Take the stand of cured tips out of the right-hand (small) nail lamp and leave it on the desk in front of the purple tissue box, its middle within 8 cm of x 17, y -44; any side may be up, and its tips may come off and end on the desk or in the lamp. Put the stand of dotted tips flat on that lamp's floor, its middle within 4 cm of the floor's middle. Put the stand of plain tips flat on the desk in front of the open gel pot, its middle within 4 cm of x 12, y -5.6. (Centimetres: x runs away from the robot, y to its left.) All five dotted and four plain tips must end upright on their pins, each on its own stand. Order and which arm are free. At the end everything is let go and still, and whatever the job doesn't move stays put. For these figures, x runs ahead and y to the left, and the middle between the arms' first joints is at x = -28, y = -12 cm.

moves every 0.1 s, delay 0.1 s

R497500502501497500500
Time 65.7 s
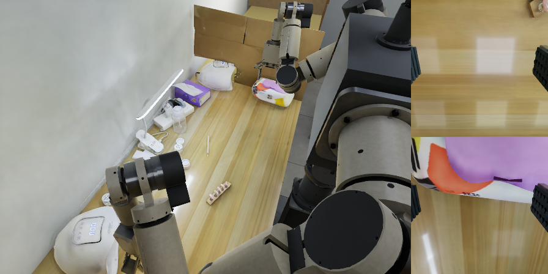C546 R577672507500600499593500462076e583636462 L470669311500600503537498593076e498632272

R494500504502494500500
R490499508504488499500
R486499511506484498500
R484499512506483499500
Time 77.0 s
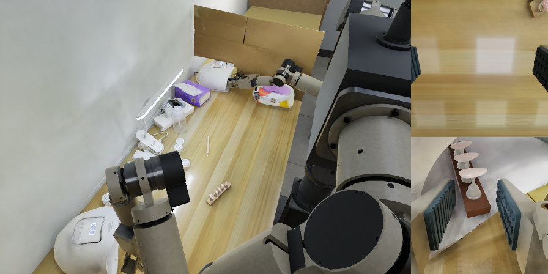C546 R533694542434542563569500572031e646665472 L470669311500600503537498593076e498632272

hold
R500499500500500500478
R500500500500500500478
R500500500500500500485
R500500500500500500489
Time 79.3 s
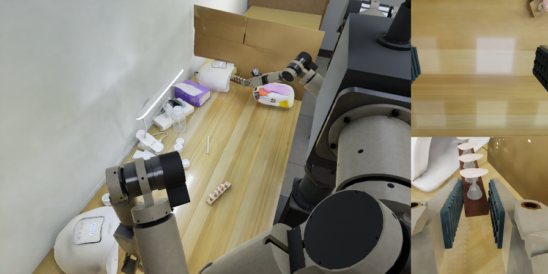C546 R554683522459557571587500550019e643658442 L470669311500600503537498593076e498632272

R501494471501496500490
R494496468502493501490
R485501464502489502490e520501505
R477506461503485502490e520505513
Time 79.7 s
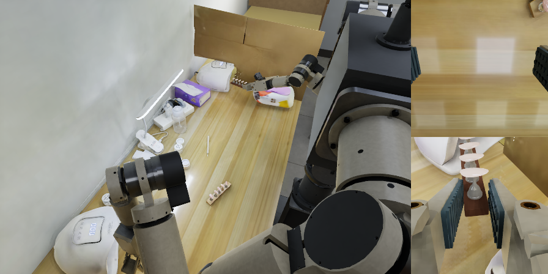C546 R552681510453555568582501557018e648657439 L470669311500600503537498593076e498632272

R473513463504483503490
R470519464504482504490
R476521472505484504490
R482522479504488504490
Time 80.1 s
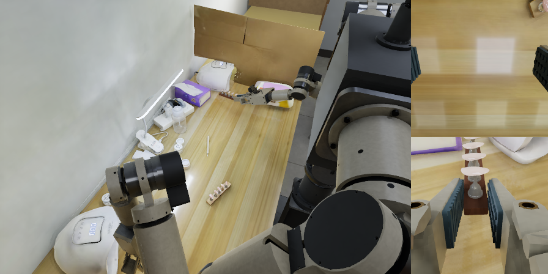C546 R540687494433548557565501576017e656659446 L470669311500600503537498593076e498632272

R488519486503492503490
R492514491503494503490
R496509495502497502490
R500507499
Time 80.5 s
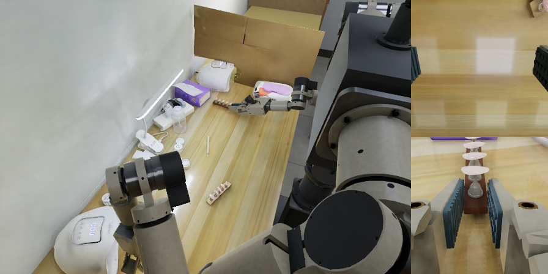C546 R535694489425542551556500583017e659660451 L470669311500600503537498593076e498632272

R500503500
hold
hold
hold
R500500500500500500517
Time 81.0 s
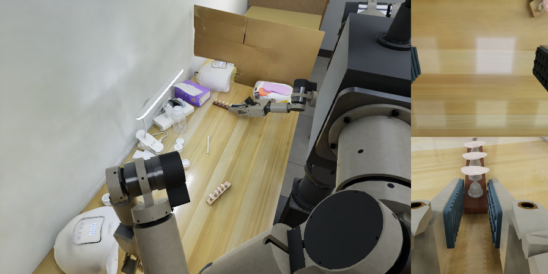C546 R535695489425542551556500583017e659660451 L470669311500600503537498593076e498632272

R500500500500500500517
R500500500500500500513
hold
hold
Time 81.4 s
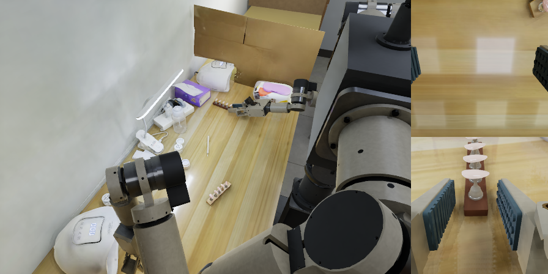C546 R535695489425542551556500583032e660660451 L470669311500600503537498593076e498632272

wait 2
R503493498499500498500
R507486496498500497500
R507477492496499496500
R506470488495498493500
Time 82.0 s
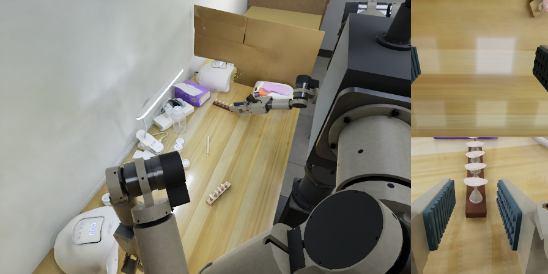C546 R537689486427547548555500583032e657660449 L470669311500600503537498593076e498632272

R497467481493495490500
R489468474492492487500
R482476470492488486500
R477485468492485486500
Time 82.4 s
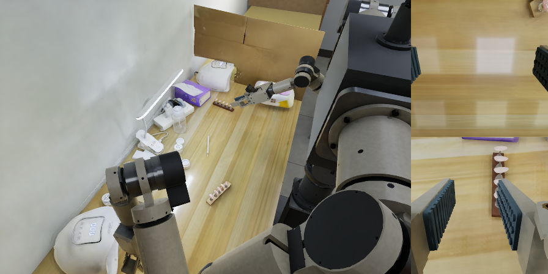C546 R535679477432564536546499589032e645660446 L470669311500600503537498593076e498632272

R479490465495483488512
R481493459496481490512e452495511
R488497454497480493508e468499515
R493498452499479496500
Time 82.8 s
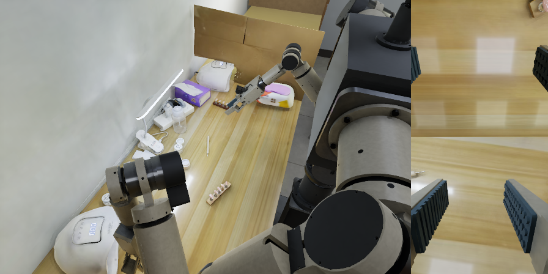C546 R527676457439579509516501599043e622658446 L470669311500600503537498593076e498632272

R499501451500478497500
R501501453500477498500e492502511
R502502455500477500500e493504515
R501503456501477501500
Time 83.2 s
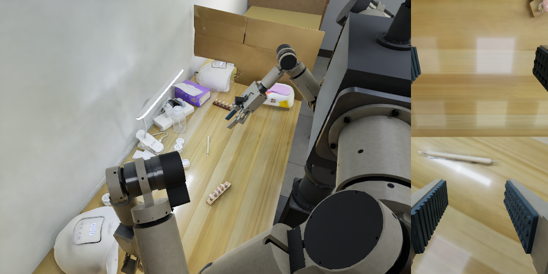C546 R527676436442580488480501598043e618658449 L470669311500600503537498593076e498632272

R503505454500478502500
R504504452498478504500
R506506452496480508500
R506507450493481511500e524511513
